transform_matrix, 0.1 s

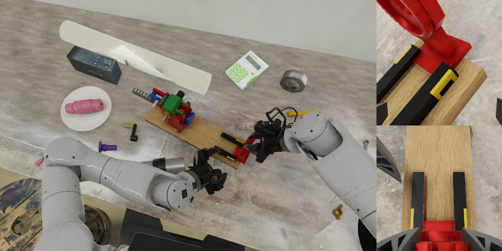R 422 -167 160, 14 48 -86, 96 -28 0, 32. L 360 -88 64, 63 -52 -58, -78 -45 -45, 89. Camera 105 -29 965, 38 9 -92, 23 -97 0
right matrix: 0.243 0.960 0.137 0.422 0.829 -0.279 0.484 -0.167 0.503 -0.004 -0.864 0.160; gripper: 0.032
left matrix: 0.029 -0.777 0.629 0.360 -0.732 -0.445 -0.515 -0.088 0.680 -0.446 -0.582 0.064; gripper: 0.089

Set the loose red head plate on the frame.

right matrix: 0.244 0.960 0.137 0.425 0.830 -0.280 0.483 -0.158 0.502 -0.004 -0.865 0.161; gripper: 0.000
left matrix: 0.029 -0.776 0.630 0.360 -0.732 -0.445 -0.516 -0.088 0.681 -0.446 -0.581 0.064
